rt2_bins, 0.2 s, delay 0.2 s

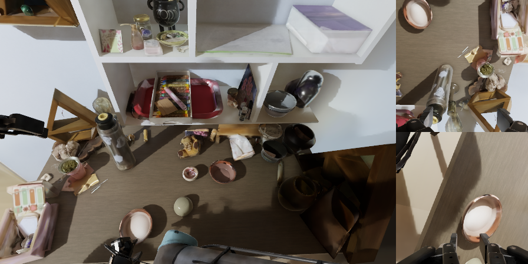R 185 163 101, 55 -3 -84, 78 37 50, 35. L 374 369 423, 45 0 -89, 0 100 1, 88. Camera 81 -3 765, 64 -5 -76, -5 -100 3

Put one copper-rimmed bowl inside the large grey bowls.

0 135 129 113 128 128 128 154 128 128 128 128 128 128 0
